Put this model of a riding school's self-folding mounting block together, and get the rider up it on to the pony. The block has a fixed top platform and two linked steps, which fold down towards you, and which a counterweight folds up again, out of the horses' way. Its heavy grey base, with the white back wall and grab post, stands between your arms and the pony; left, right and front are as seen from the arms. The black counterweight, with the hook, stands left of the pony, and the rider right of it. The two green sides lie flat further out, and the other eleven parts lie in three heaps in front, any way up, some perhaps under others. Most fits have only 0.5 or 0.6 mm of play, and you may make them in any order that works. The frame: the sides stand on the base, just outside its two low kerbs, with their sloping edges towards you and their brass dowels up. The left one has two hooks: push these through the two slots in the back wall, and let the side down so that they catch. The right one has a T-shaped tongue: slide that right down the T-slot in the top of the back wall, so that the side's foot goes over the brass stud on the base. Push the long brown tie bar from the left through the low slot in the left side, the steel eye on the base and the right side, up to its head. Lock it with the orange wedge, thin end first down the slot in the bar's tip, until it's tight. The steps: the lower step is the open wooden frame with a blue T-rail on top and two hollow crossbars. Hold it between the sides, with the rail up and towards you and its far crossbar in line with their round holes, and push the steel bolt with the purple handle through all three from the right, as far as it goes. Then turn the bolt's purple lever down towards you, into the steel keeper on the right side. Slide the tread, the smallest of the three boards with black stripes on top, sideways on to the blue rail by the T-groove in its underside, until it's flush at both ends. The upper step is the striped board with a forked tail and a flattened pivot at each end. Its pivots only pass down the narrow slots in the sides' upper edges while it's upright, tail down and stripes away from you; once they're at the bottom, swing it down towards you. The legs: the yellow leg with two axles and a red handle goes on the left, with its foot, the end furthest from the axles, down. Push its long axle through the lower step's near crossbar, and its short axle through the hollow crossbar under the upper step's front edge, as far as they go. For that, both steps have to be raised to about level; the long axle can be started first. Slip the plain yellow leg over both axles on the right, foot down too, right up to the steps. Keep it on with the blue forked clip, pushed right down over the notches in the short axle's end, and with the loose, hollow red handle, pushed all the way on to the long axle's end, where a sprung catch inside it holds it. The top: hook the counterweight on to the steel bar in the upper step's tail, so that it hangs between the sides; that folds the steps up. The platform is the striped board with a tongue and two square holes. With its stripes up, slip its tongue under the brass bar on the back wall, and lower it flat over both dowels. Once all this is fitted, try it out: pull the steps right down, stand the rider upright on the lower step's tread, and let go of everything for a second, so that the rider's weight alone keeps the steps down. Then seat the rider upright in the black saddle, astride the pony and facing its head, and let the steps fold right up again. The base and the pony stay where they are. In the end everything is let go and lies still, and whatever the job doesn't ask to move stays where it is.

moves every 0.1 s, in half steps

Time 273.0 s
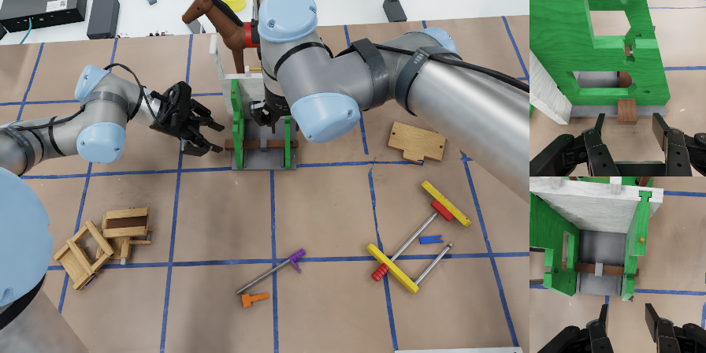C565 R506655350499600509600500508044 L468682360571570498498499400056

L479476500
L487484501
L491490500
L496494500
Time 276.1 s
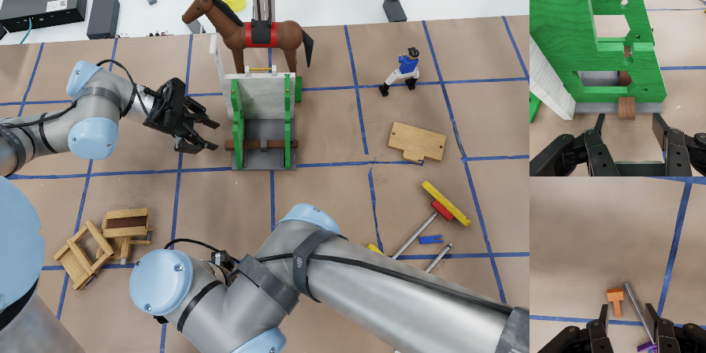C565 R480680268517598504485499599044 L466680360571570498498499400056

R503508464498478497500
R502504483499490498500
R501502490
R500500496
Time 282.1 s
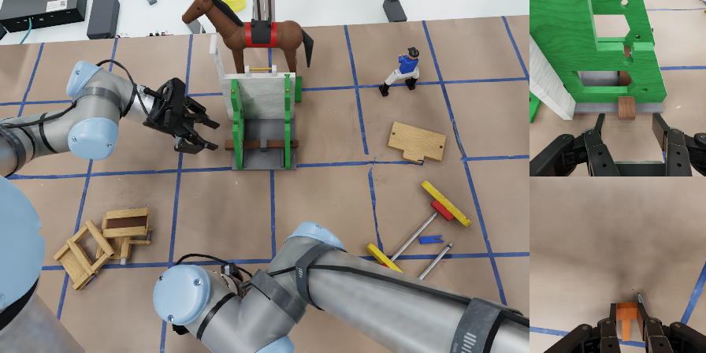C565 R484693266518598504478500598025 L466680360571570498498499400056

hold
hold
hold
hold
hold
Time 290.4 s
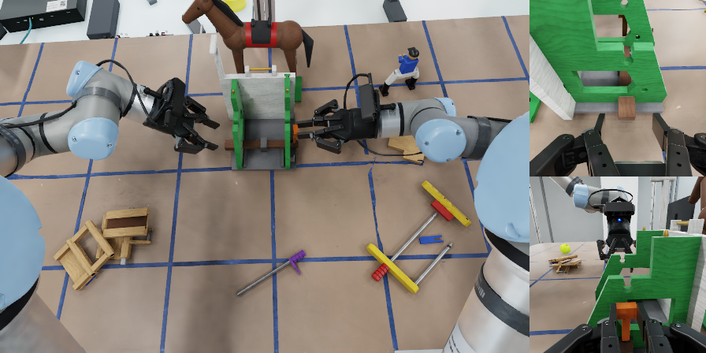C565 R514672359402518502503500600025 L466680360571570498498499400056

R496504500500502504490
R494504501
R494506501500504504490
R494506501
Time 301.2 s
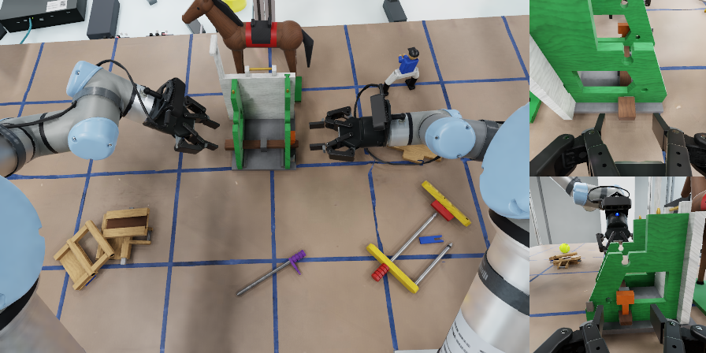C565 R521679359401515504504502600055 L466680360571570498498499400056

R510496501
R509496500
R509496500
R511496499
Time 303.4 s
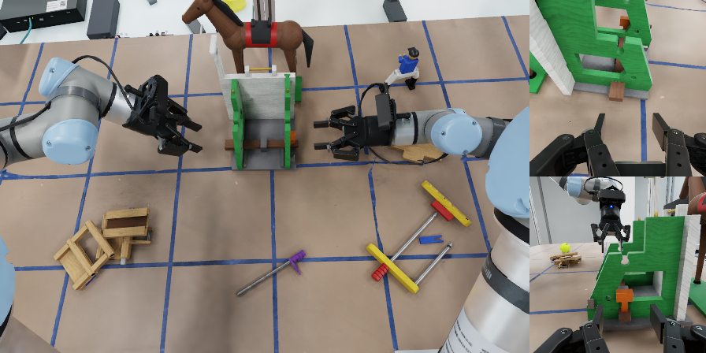C565 R523678359401516504504501600055 L455672354564577502513491401056

L356414391470440536500
L342414362467428539500
L335418334465418543500
L368436361471432535500
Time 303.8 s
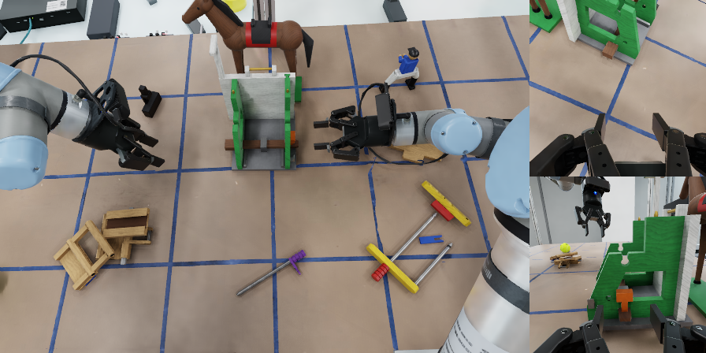C565 R523678359401516504504501600055 L435661338549587507544483412056

L358440330470420540500
L359448307469410543500
L355456281468398545500
L388470322475418537500
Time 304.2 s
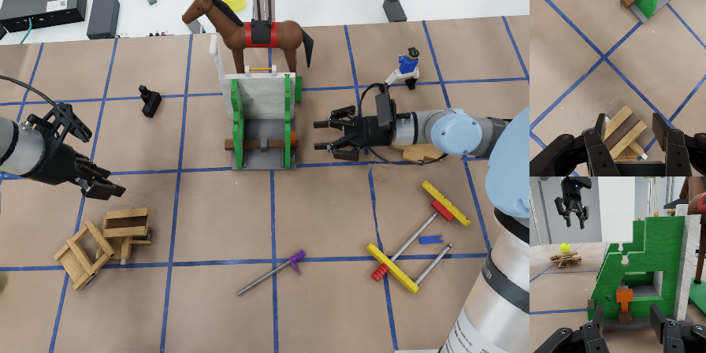C565 R523678359401516504504501600055 L418654316530595509574483435056

L397482317478416538500
L410492324481418536500
L418500326483418535500
L430504344485426531500
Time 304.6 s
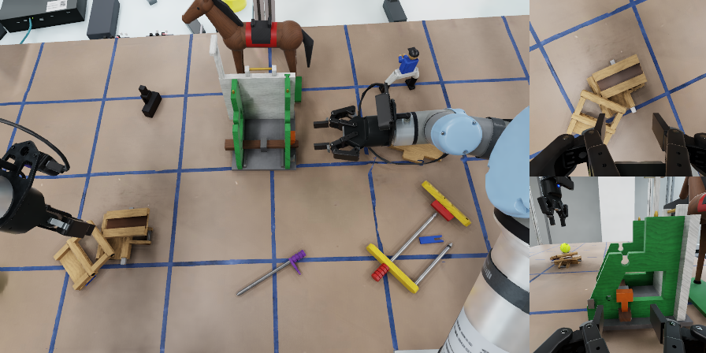C565 R523678359401516504504501600055 L406652295512599508593492465056

L448508380489442525500
L466508420493462516500
L481506454496478509500
L491504475498488504500
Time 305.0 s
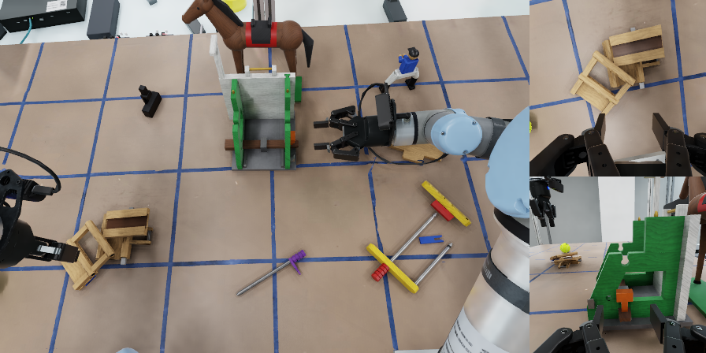C565 R523678359401516504504501600055 L401653284502600506599499484056

L495502487499494503500
L499502494
hold
hold
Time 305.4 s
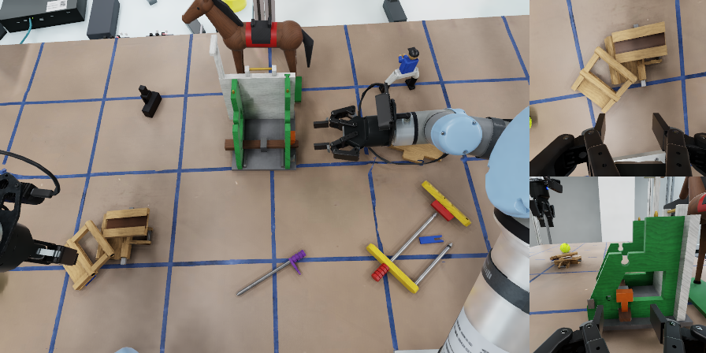C565 R523678359401516504504501600055 L401653283502600506599499486056

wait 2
L481490511498498501500
L431468537496490500500
L364442568494482501500
L299426591491474500500
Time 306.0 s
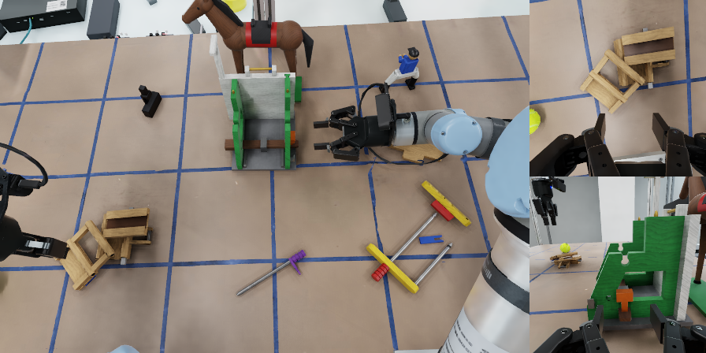C565 R523678359401516504504501600055 L394650286501600504599500489056

L323438577491478500500
L308444574491476500500
L336458556493482499500
L378472539496486500500
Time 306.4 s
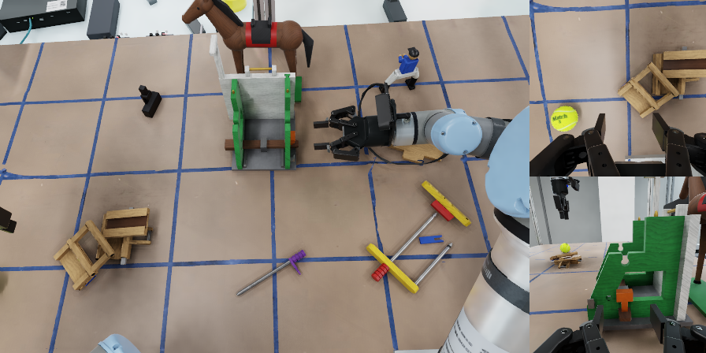C565 R523678359401516504504501600055 L372643295501600501600499499056

L420482525497492499500
L454490512
L476494507
L488496502
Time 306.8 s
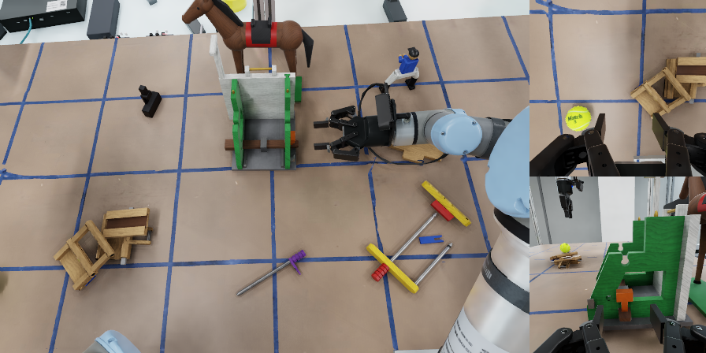C565 R523678359401516504504501600055 L365642298501600500600499502056

L494498501
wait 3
R500488500
R502458499500496496500
R502410495499490494500
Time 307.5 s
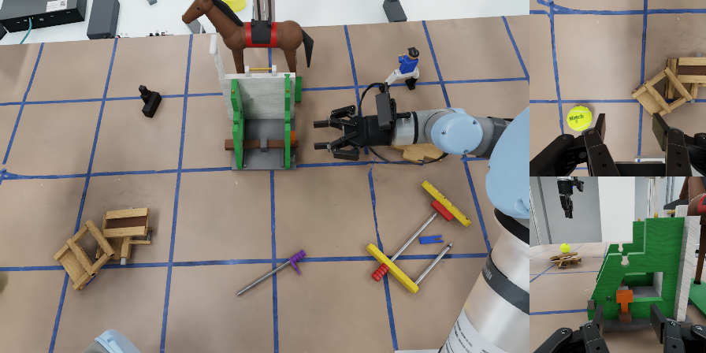C565 R523677359401516504504501600055 L364641298501600500600499502056

R503354485499482489500
R500302468499476487500
R499262445498470485500
R499304450499476487500
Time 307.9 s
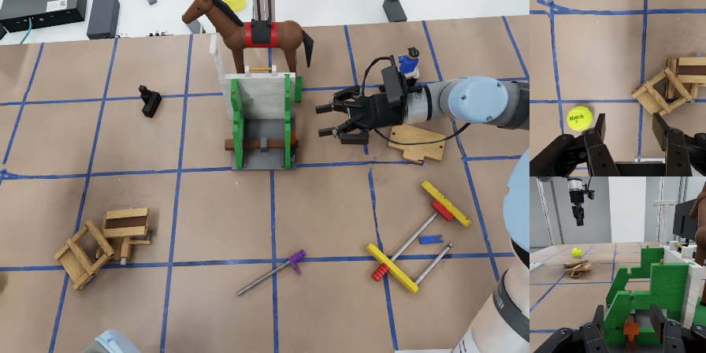C565 R524656356402521495495502600055 L364641298501600500600499502056

R497294430498476488500
R498296419499476489500
R495304411499478489500
R496336420500480491500
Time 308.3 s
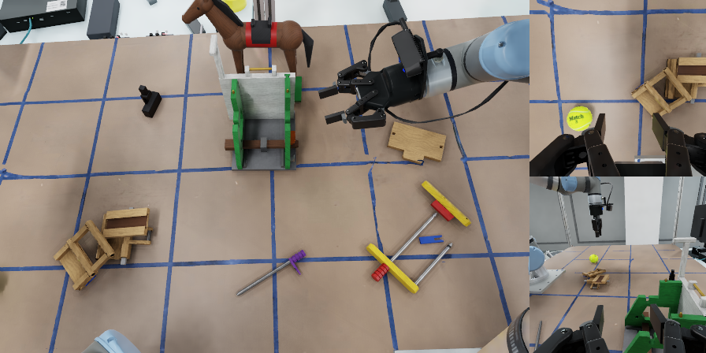C565 R523632348404525485486503599055 L364641298501600500600499502056

R496384440499486494500
R497430463500492496500
R497462479
R499480489
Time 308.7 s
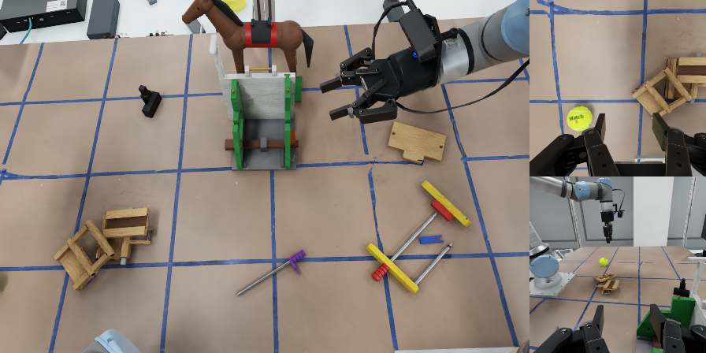C565 R523622342406527481481504598055 L364641298501600500600499502056

R499490494
R500494496
R501496497
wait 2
R493502499499496498500
R466514501499488494500
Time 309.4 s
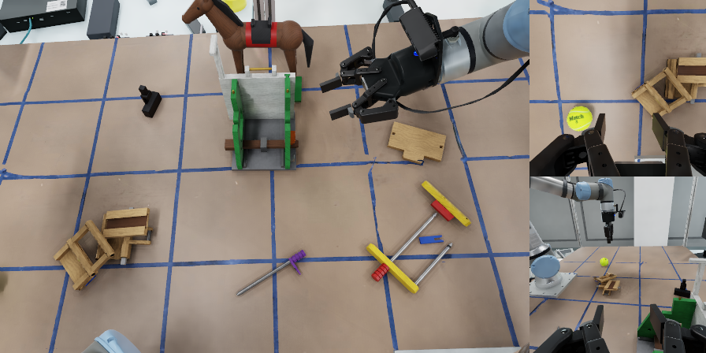C565 R523621342406528480481504598055 L364641298501600500600499502056

R426534503498476485500
R375562506500462475500
R321590505503450464500
R266618501507442452500
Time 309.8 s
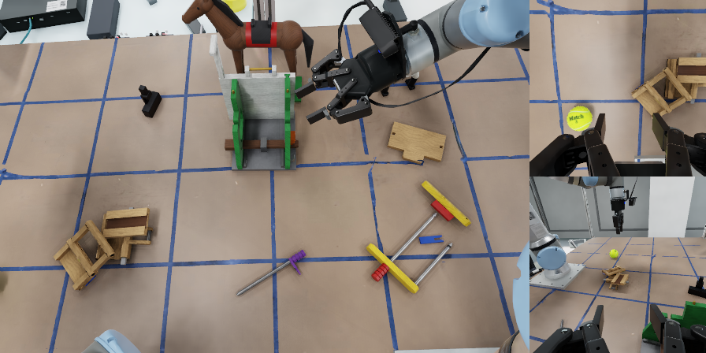C565 R510627342412536468468506594055 L364641298501600500600499502056

R304600498508454461500
R264618489512452456500
R224632475519452452500
R272608475517462461500
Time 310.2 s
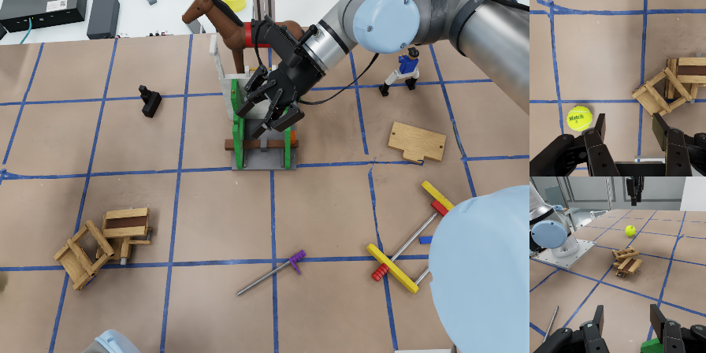C565 R482641341429553453450510586055 L364641298501600500600499502056

R225626456524462457500
R295594462519474469500
R245610439527474466500
R306582449521480477500
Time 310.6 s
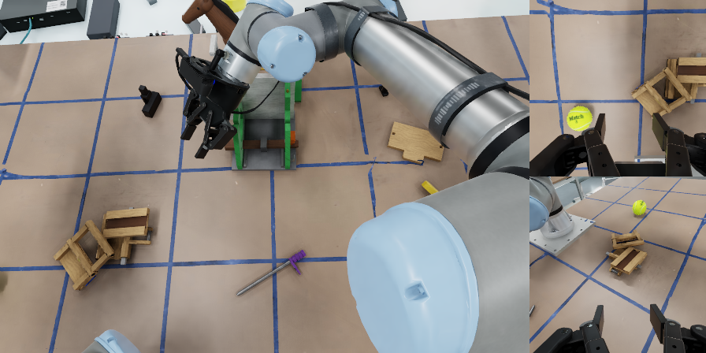C565 R453654337445567450440511580055 L364641298501600500600499502056

R255598420529480474500
R311574434522486483500
R270588405529486482500
R323566423521490488500
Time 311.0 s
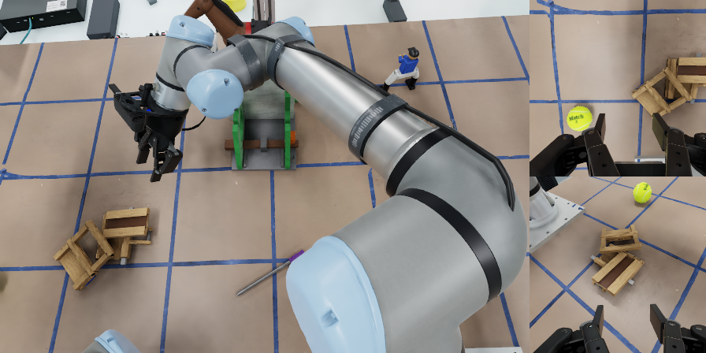C565 R428664328455576454436508576055 L364641298501600500600499502056

R292574397525490488500
R285574380527492491500
R328560399522494494500
R339554398520496495500
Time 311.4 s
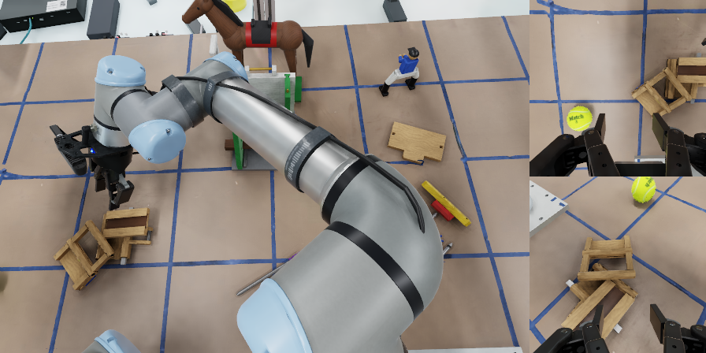C565 R404672316460583460433503574055 L364641298501600500600499502056

R378542418517498497500
R415528443511498499500
R447518463506498499500
R472512479
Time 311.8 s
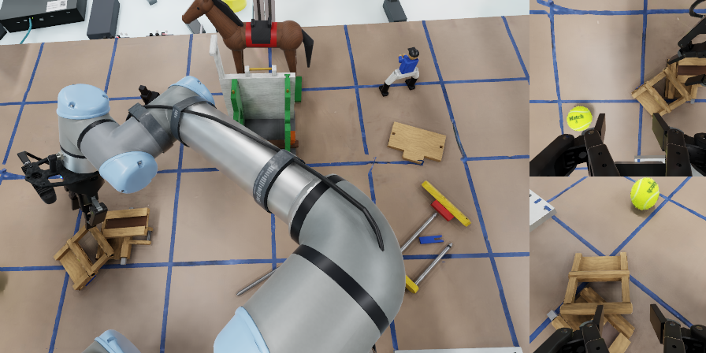C565 R393676308461585464432500574055 L364641298501600500600499502056

R488506491
R494504497
R496504498
R499504498
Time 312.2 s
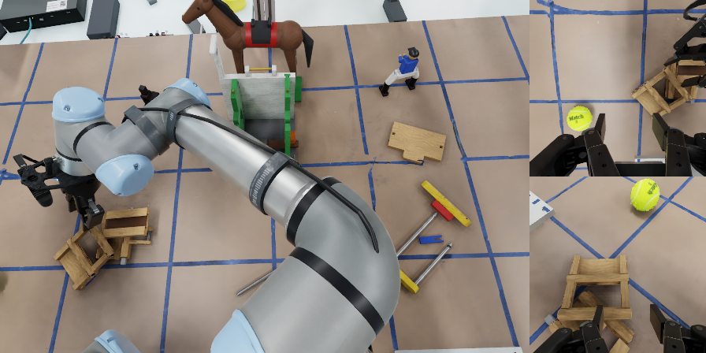C565 R391676307461585465432499573055 L364641298501600500600499502056

R499504498
R499504498
hold
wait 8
R496508498500500500472
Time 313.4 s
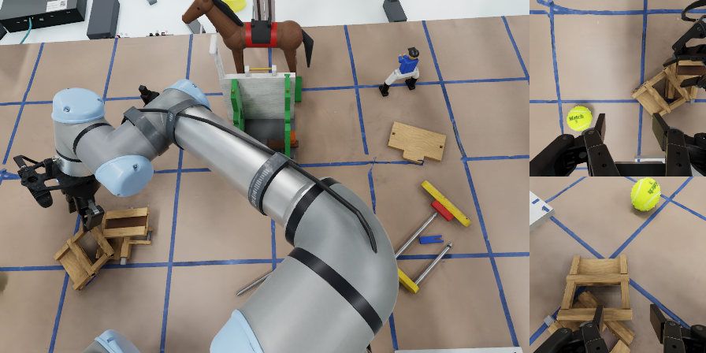C565 R391676307461585464432500573055 L364641298501600500600499502056

R492516493500500500472
R488524491500500500472
R485526490
R486524492501500502488
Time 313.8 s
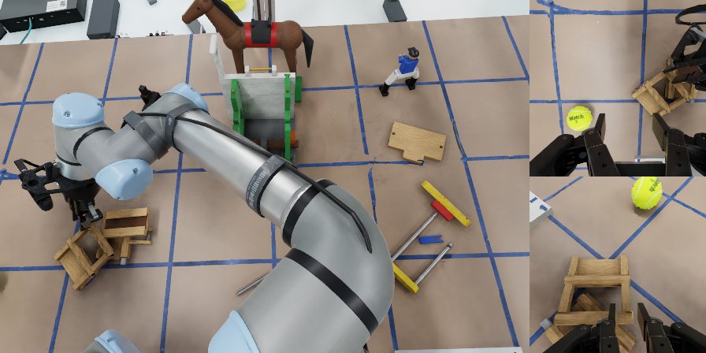C565 R390679306462585464432500573027 L364641298501600500600499502056

R486522492
R489522493
R489522493
R491522492
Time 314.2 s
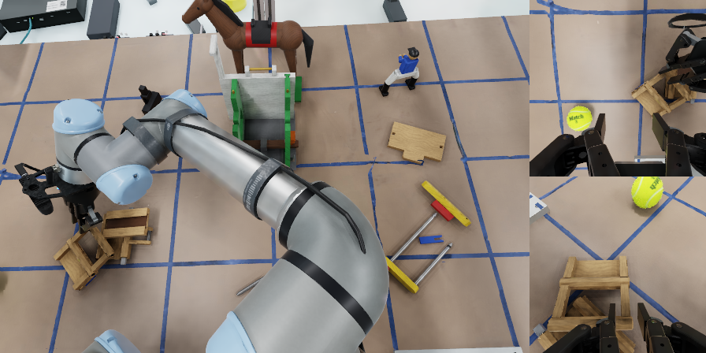C565 R389681305461585465432499573027 L364641298501600500600499502056

R491520492
R491518492
R492516493
R493516492
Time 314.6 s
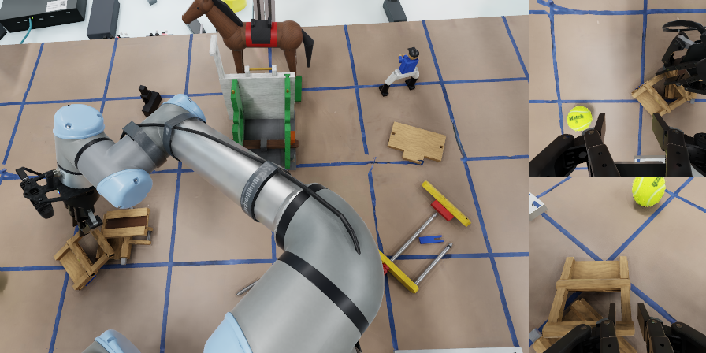C565 R388684304461585465432499573027 L364641298501600500600499502056

R494514494
R493512495
R495510496
R495510496
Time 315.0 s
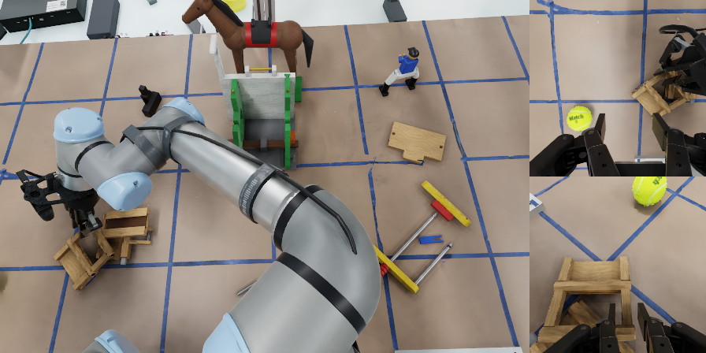C565 R387685304461585465432499573027 L364641298501600500600499502056

R495508496
R496508498
R496508498
R496508498
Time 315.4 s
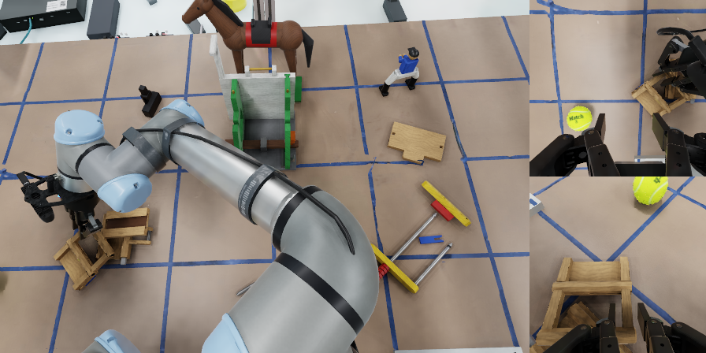C565 R387686303461585465432499573027 L364641298501600500600499502056

R496506498
R496506498
R496506498
R496506498
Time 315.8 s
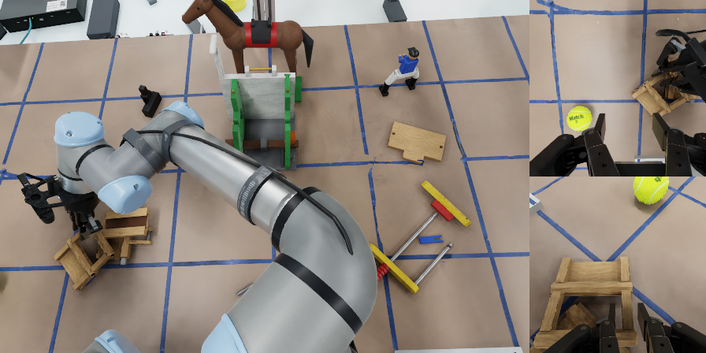C565 R386687303461585465432500573027 L364641298501600500600499502056

R496506498
R496506498
R496504498
R497504499
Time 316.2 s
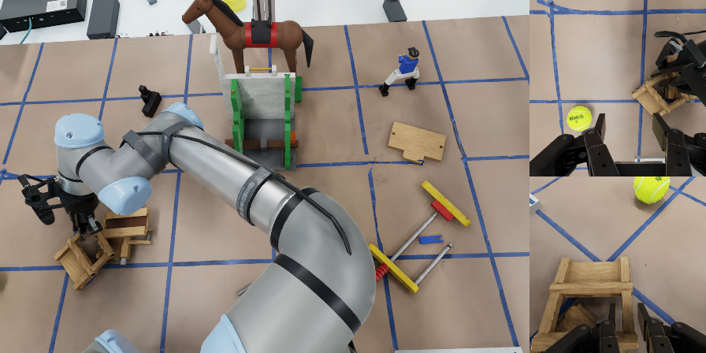C565 R386688303461585465432500573027 L364641298501600500600499502056

hold
hold
hold
hold
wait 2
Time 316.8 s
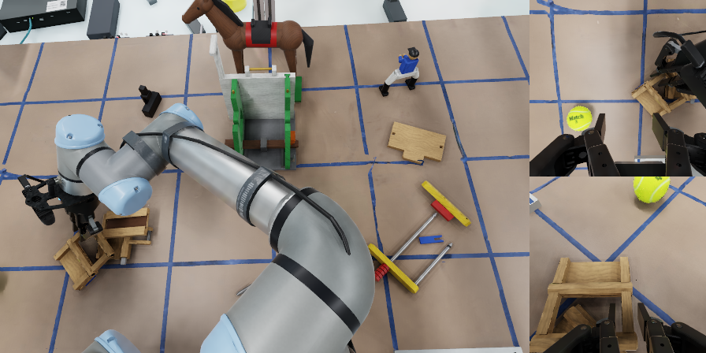C565 R386688303461585465432499573027 L364641298501600500600499502056

R500498500499500498472
R500498500499500498472
R499498498499500498472
R501500497499500498473
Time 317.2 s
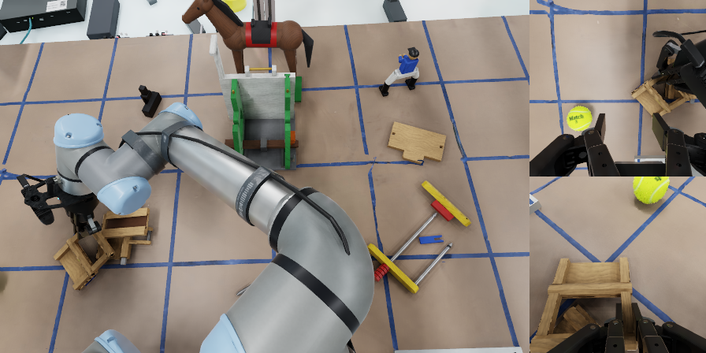C565 R386688303461585465432500573013 L364641298501600500600499502056

R502500499500500500487
R502500499500500500487
R502502499500500500487
hold
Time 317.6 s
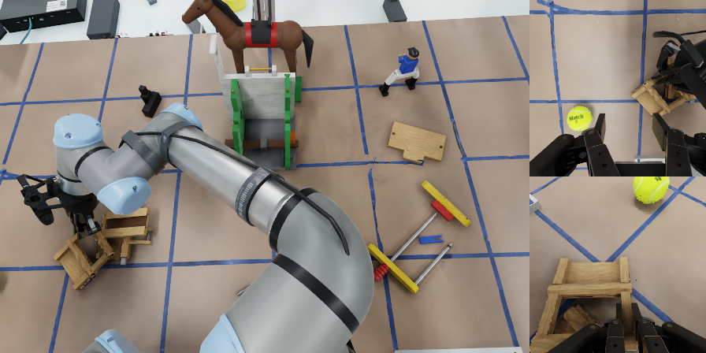C565 R386688303461585465432500573012 L364641298501600500600499502056

hold
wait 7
R500486500
R498474501
R498468501
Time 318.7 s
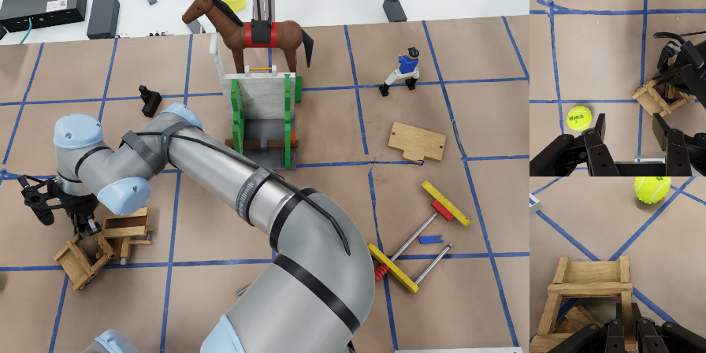C565 R386687302462585464432500573012 L364641298501600500600499502056

R498460504
R498454504
R498452501
R498454501
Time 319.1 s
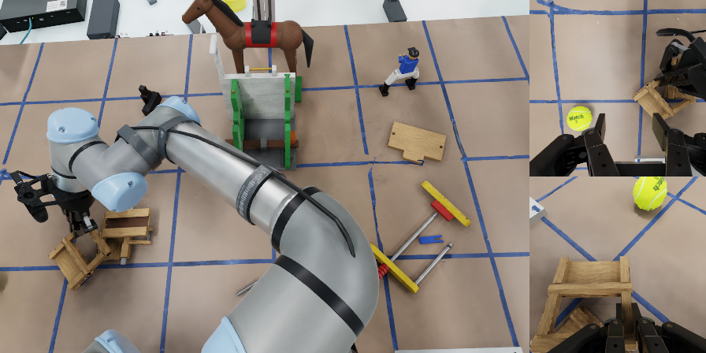C565 R386683302462585464432500573012 L364641298501600500600499502056

R498456501
R498458501
R498468501
R497476502
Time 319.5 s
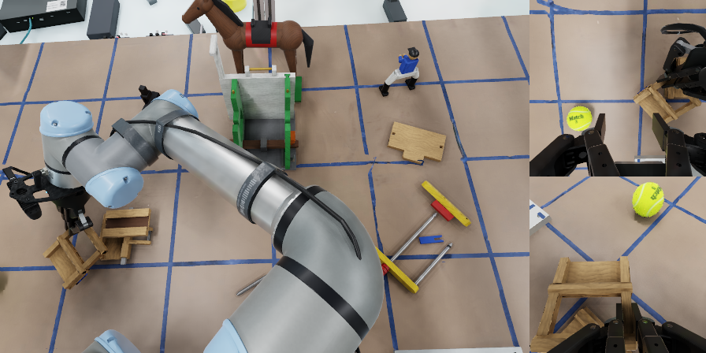C565 R386678302462585464432500573012 L364641298501600500600499502056

R497484502
R497490502
R498494501
R498496501
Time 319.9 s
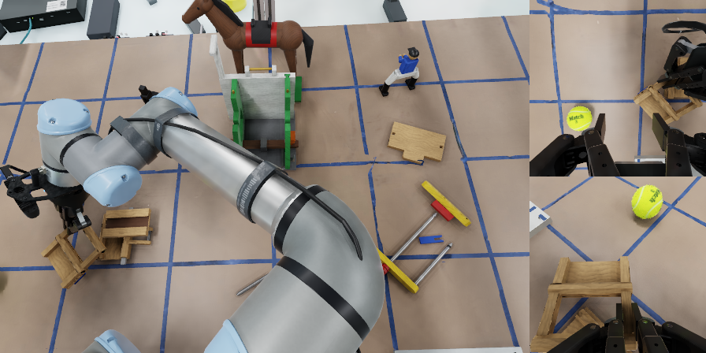C565 R386677302461585464432500573012 L364641298501600500600499502056

R498496501
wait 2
R503498501497502499490
R514500501493508495490
R532502505486518487490
R557504507474528478490
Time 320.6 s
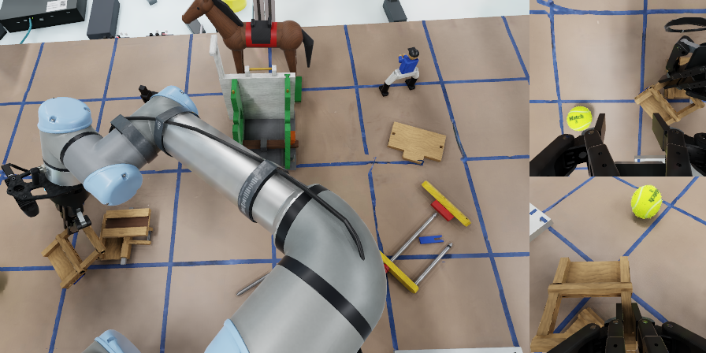C565 R387677302462585463434503575012 L364641298501600500600499502056

R583506508463540468490
R607502506453550458490
R628498503444562446490
R646492498437570437490
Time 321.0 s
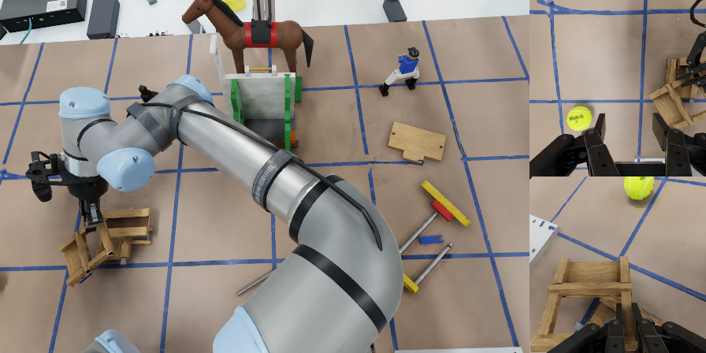C565 R399677303468583455452527584012 L364641298501600500600499502056

R661484492430578429490
R671476486425584421490
R679464479421588414490
R682454473418590408490
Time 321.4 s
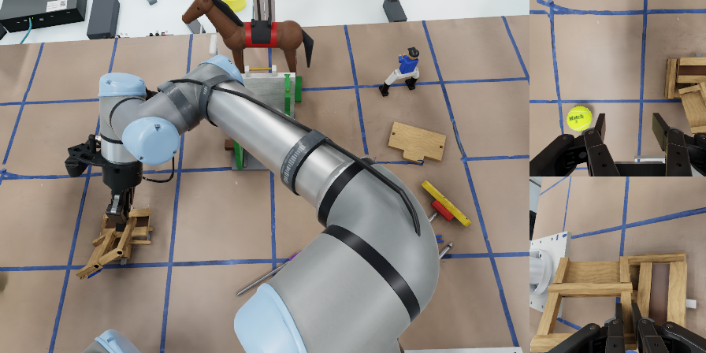C565 R419674302476576440495561579012 L364641298501600500600499502056

R683442466415592403490
R677430460416590400490
R671420456415588399490
R660412453417582398490
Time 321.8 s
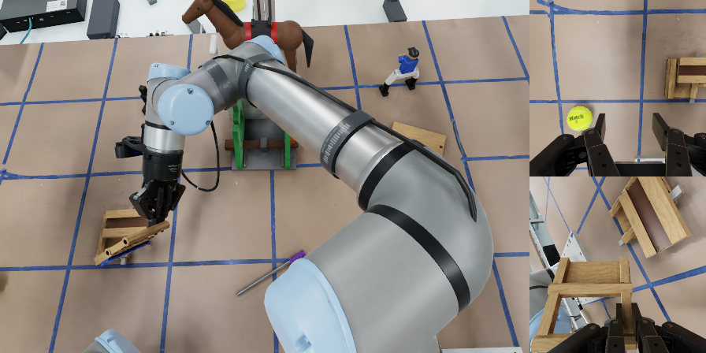C565 R440667297478561424548574546012 L364641298501600500600499502056

R648408453418576399490
R633406455420570403490
R619406458423562408490
R605410462429554416490
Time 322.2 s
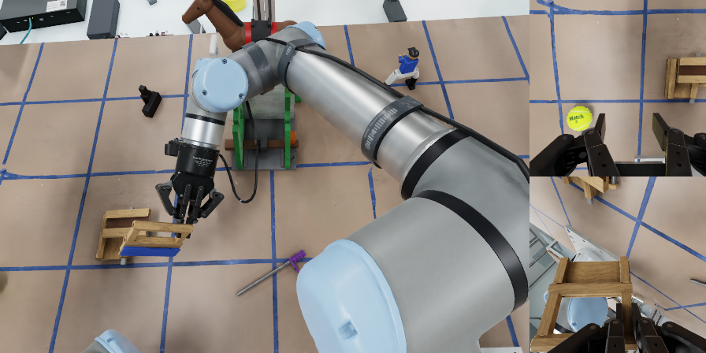C565 R457656292475543413583555504012 L364641298501600500600499502056

R590416468437546425490
R574426472446538436490
R557440479455530449490
R540456485468520463490
